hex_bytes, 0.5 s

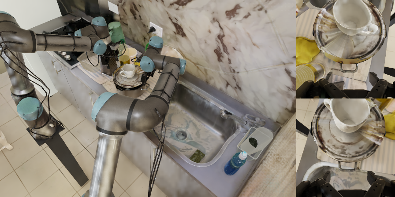R -3 915 921, -14 99 9, 53 0 85, 87. L -240 914 1070, 14 99 -10, -53 -1 -85, 88. Camera 1297, 0 77 64, 100 0 0

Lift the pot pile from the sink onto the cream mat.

done
